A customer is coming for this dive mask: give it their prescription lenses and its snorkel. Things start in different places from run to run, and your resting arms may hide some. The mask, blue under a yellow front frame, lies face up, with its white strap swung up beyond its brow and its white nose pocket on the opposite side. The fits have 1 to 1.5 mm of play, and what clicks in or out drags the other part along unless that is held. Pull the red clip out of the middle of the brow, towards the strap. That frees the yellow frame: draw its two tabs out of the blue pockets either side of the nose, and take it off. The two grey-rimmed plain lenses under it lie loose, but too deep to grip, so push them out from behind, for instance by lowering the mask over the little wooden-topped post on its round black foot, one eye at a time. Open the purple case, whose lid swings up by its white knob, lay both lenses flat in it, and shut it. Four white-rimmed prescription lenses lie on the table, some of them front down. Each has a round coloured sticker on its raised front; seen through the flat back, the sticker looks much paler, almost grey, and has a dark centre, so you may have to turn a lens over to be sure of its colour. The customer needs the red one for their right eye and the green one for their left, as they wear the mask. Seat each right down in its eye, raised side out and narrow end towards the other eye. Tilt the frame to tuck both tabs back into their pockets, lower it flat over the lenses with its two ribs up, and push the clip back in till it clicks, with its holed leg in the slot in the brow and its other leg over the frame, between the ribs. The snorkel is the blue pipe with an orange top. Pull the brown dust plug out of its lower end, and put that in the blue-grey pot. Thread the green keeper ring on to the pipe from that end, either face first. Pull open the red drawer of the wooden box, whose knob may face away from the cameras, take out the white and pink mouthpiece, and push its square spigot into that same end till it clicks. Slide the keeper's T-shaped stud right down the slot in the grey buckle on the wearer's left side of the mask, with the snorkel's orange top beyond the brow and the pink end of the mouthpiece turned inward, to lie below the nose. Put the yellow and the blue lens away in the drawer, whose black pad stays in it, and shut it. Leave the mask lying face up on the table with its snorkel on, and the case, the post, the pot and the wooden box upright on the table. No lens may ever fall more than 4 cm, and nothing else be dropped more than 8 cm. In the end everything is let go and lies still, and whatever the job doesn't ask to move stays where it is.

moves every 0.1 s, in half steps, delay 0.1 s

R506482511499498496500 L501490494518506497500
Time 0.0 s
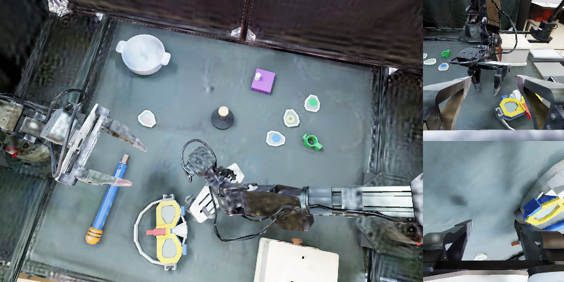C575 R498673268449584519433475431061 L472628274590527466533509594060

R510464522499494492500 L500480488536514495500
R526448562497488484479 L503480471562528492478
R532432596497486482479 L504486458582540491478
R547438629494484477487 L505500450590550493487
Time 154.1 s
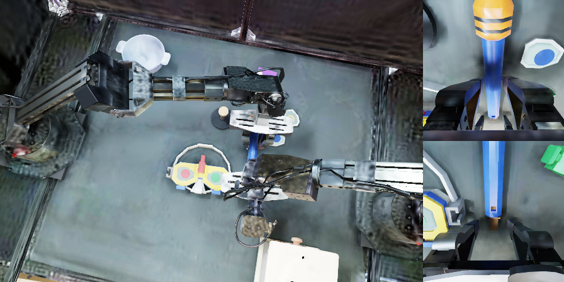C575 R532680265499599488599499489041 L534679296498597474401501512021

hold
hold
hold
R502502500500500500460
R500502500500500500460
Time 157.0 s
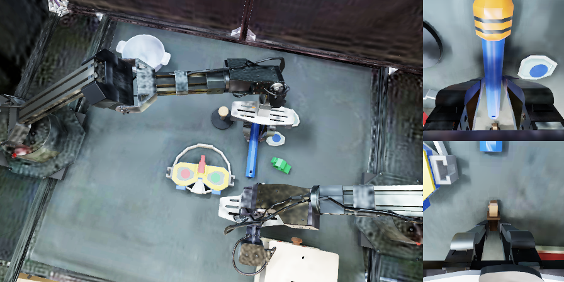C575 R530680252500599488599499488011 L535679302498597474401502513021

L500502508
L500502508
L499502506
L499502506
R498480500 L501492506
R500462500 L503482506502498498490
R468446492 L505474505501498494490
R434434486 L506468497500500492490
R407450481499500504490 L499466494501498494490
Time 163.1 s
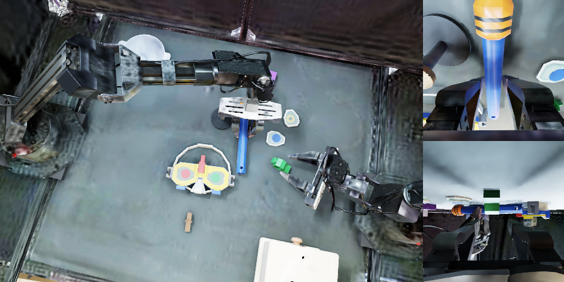C575 R553670283419541542454501411041 L528678304497596473400499509021

R517518495497500494500
R519516494497500493500
R517516495497500493500
R517516495497500494500
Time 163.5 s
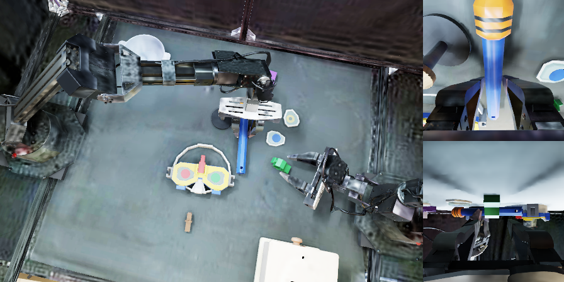C575 R553671283419541542454501411041 L528678304497596473400499509021

R515514495
R510508498
R506504499
hold
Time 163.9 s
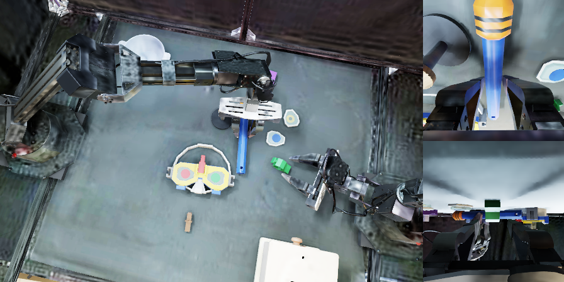C575 R555673283420542542454500411041 L528678304497596473400499509021

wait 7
R500508500
R500516500
R498518500
R498520502
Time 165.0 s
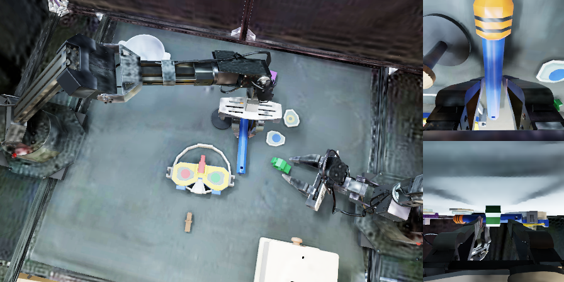C575 R556676282420544542454501411041 L528678304497596473400499509021

R496520501
R492518501
R493510503
R493502503
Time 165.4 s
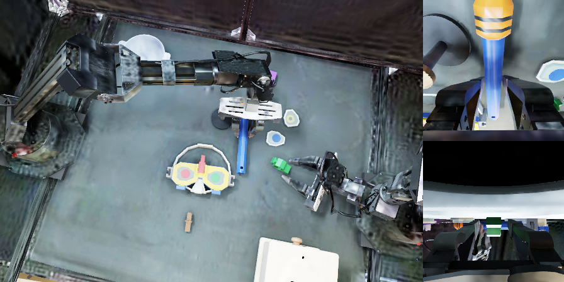C575 R556679282420544542454501411041 L528678304497596473400499509021

R492500501
R494500503
R494500501
R494500501
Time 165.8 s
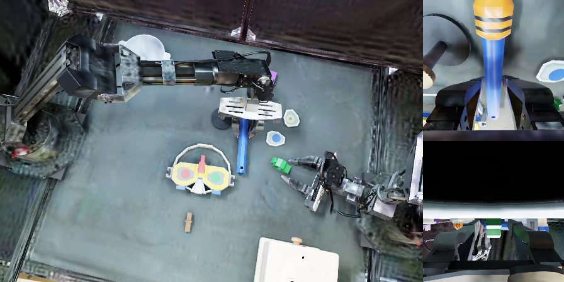C575 R556679282420543542454500411041 L528678304497596473400499509021

R496500501
hold
hold
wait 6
R500500500500500500460
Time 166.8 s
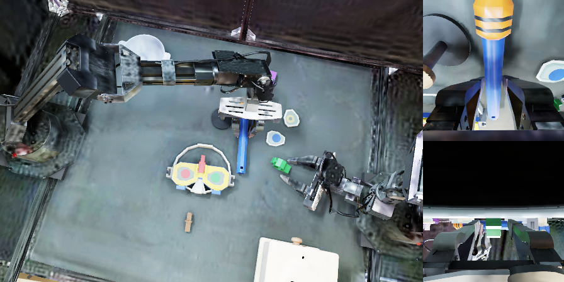C575 R555679283420543542454500411041 L528678304497596473400499509021

R500500500500500500460
R500500500500500498473
R500500500500500500480
R500498500500500500480
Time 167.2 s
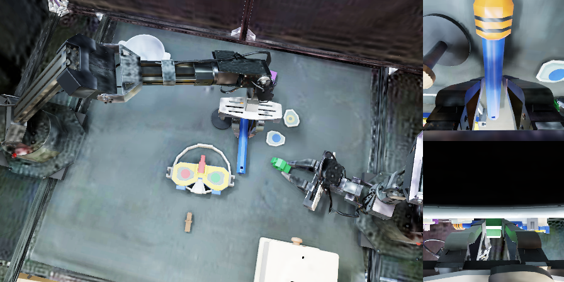C575 R555679283420543542454500411021 L528678304497596473400499509021

R500500500500500500480
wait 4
R498476500
R496454499500498498490
R480436492499490494490
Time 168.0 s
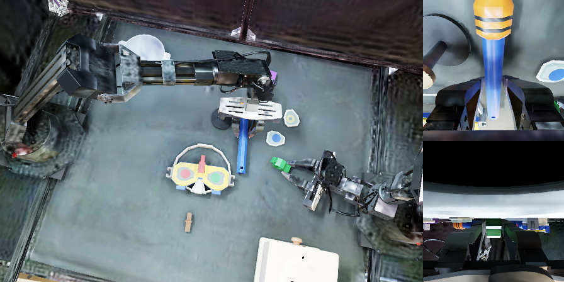C575 R554676283420543542454500411021 L528678304497596473400499509021

R470434483495484487490
R442440474494474479490
R415446469493468475490
R402462466493464473490
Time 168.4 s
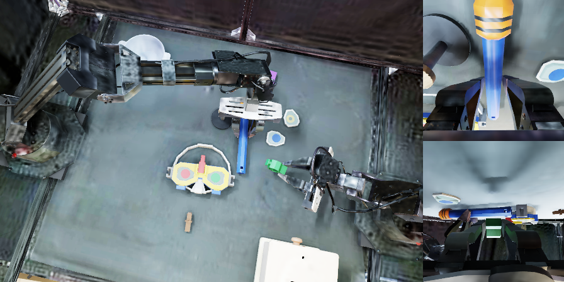C575 R546667279421555528467501406021 L528678304497596473400499509021

R398474465493462473490
R413494470496466476490
R429512481501470482490
R457524490502480489490
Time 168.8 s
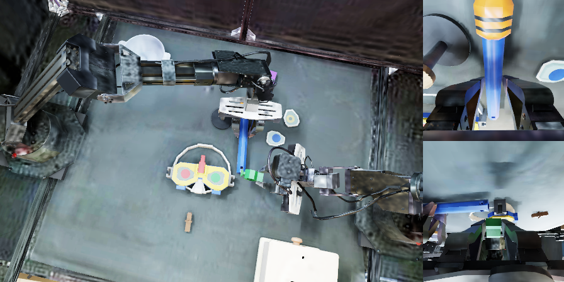C575 R532666273427568511484499401021 L528678304497596473400499509021

R475528495504490497490
R485514497
R485500499
R489494498
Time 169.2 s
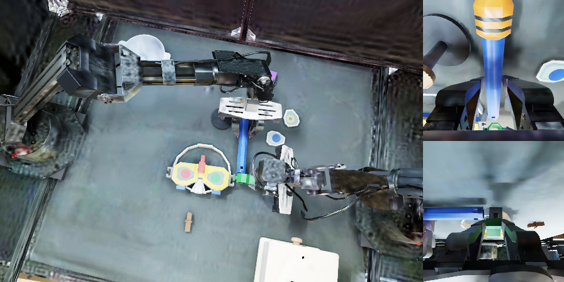C575 R531670273429570509488501401021 L528678304497596473400499509021

R489494498
R489494498
R489494498
R489494498
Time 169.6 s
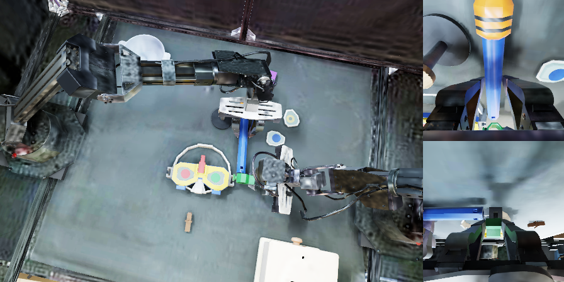C575 R530670273429569509488500401021 L528678304497596473400499509021

R494496499
R496496501
hold
hold
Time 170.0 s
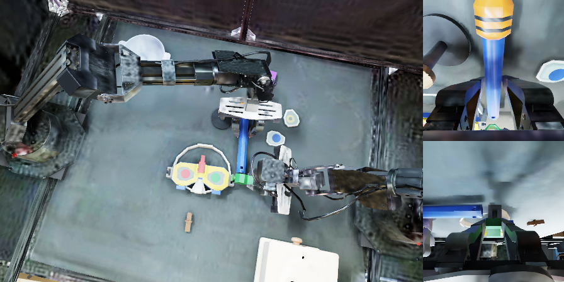C575 R529670273428569509489500401021 L528678304497596473400499509021

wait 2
R502504498500500498490
R502510498
R503514495499500496490
R503514495
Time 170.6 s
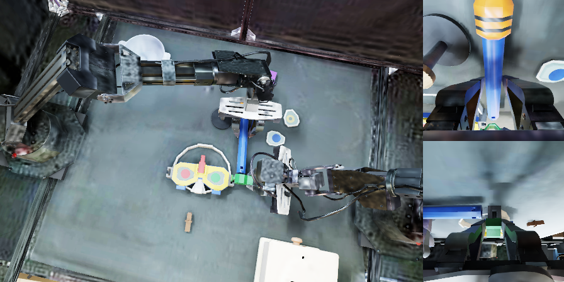C575 R529671272428569508488500401021 L528678304497596473400499509021

R503510495
R502506498
R504504499
R502502500
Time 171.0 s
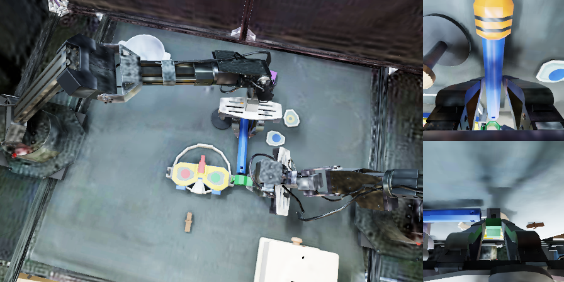C575 R529672272429570508488500401021 L528678304497596473400499509021

R502502500
hold
R502502500
hold
hold
hold
R502502500
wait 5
R504506499497500496490
R506512499
R504514501499500496490
R504514501499500496490
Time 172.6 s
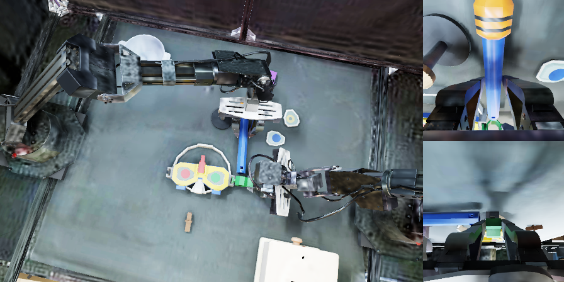C575 R530673272430571507489499401021 L528678304497596473400499509021

R500512502
R502516502500500500490
R499516504503500504490
R499516504
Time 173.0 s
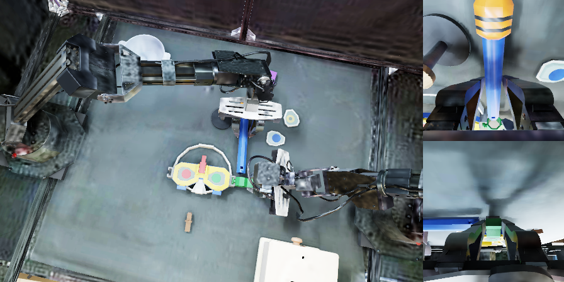C575 R530675271431572507490500401021 L528678304497596473400499509021

R500516502503504504490
R500516502503504504490
R502510500
R502506500
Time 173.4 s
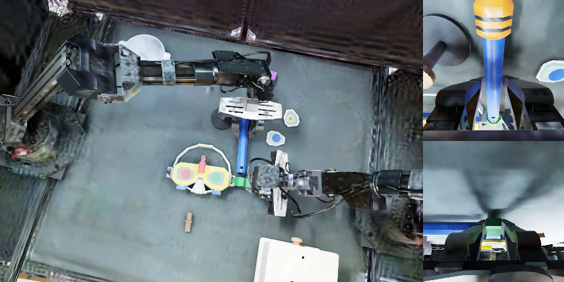C575 R530678272429570509489502401021 L528678304497596473400499509021

R504504499
R504504499
R506504499
R506504499
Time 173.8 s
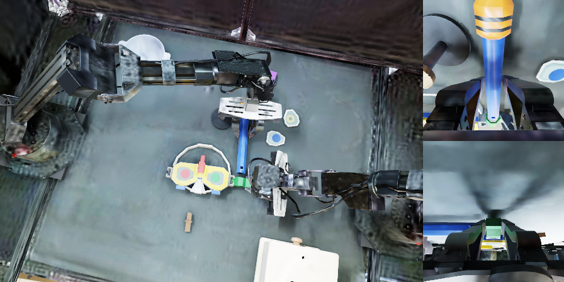C575 R529678272429570509488501401021 L528678304497596473400499509021

R504502499
R504502499
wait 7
L501500496
L500500492
L500500488500504500490
L499502484
L499502484
L501500484500504500490
L501500484
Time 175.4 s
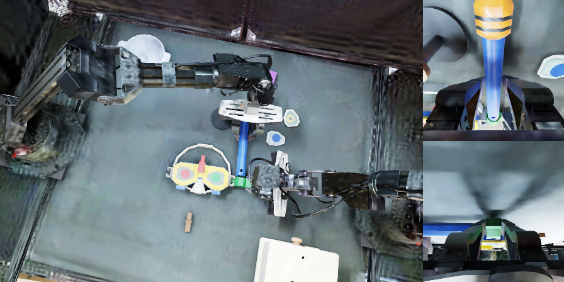C575 R530678272429570509488501401021 L528678302496596473401499510021

L499500484
L499502484500504500490
L499502482
L501500482
L499500482
L499500484
L501498484
L499498484
L499500484
L499502484
L499500484
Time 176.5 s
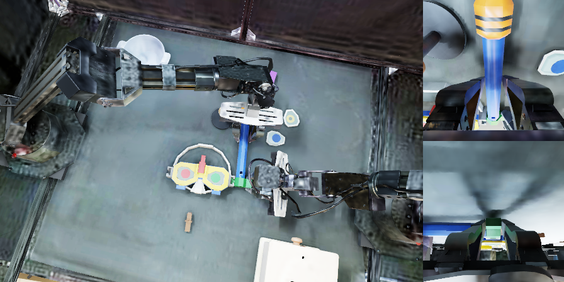C575 R530678271429570509489502401021 L528678300496596474401499511021

L500498488
L498500488
L498502490
L499500492
R499498504 L498500490
L499500492
L500500500
L499500506500498500490
L498498513
L500500520500496502490
L500500520
L500498520
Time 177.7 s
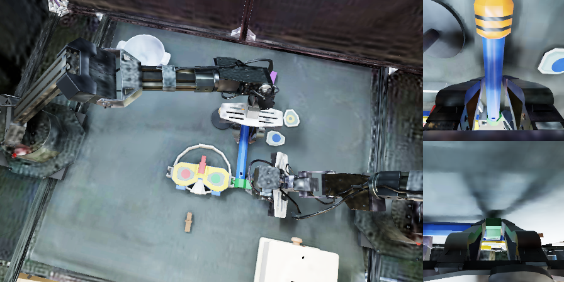C575 R530678271429570509489502401021 L528678300496596474401499512021

L501498518
L499498518
L502498520
L502500520
L501498518
L501498518
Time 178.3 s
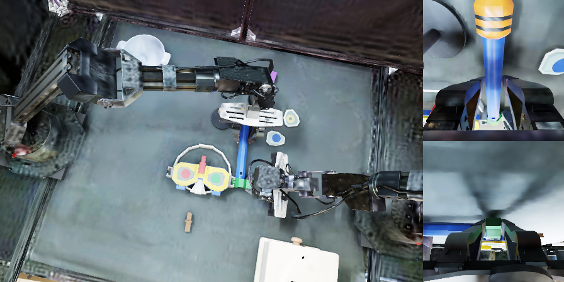C575 R530678271429570509489502401021 L528678300496596474401498511021

L501500514
L500500512
L502500510
L502500510
L501500508
L501502508
L501502506
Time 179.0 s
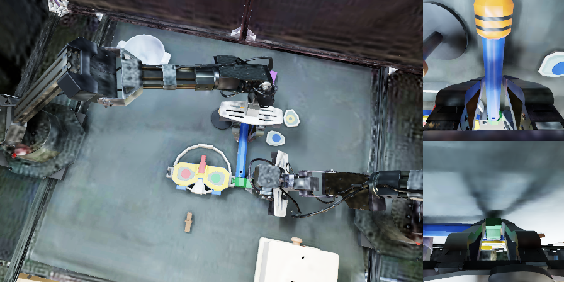C575 R530678272429570509488502401021 L528678301495596473401498511021

L501500504
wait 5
L502500500
L504500499500500498490
L504504499
L504502499
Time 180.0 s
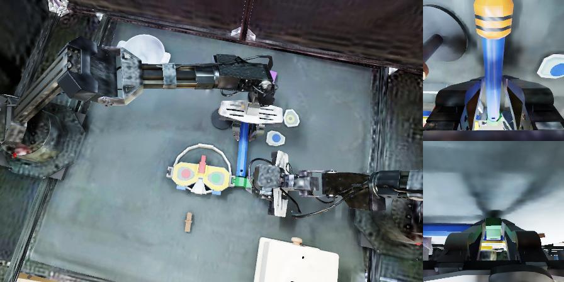C575 R530678272429570509488502401021 L528678302497596474401499510021

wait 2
L501502496
L501502494498502498490
L500504492
L500504490
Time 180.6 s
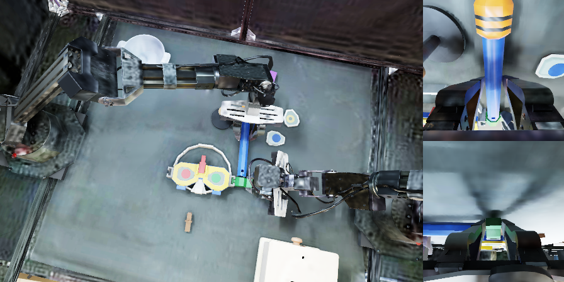C575 R530678272429570509488502401021 L529678302497596473401500510021

L496502489
L495504487
L495502483500502502490
L495500483
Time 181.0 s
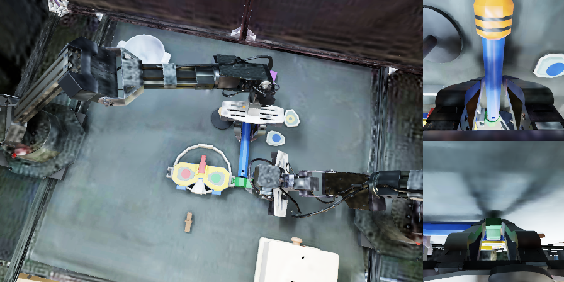C575 R530678272429570509488502401021 L529678302498596473401501510021

L495502485
L495502485
L495500487
L494502489
L494500489
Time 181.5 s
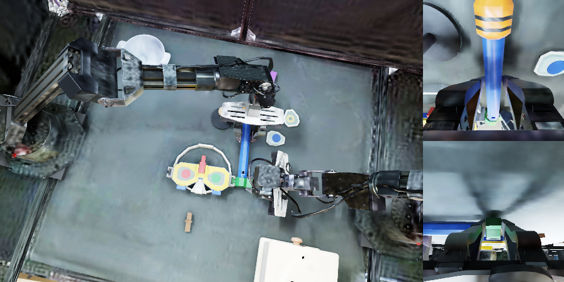C575 R530678272429570509488502401021 L529678301498596473401501511021

L496500491
L497498493
L499498492
L499498492
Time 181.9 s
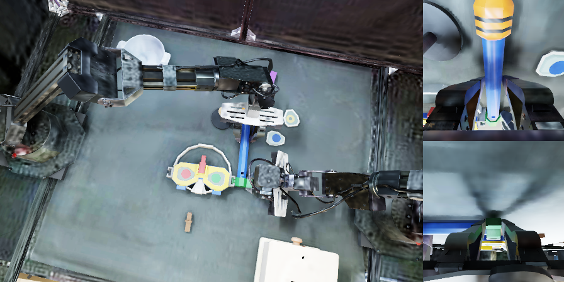C575 R530678272429570509488502401021 L529679301497596473401500511021

L501498494
L501500494
L501500494
L501500494
L501500496
L501500496
L501500496
L499498496
L499498496
hold
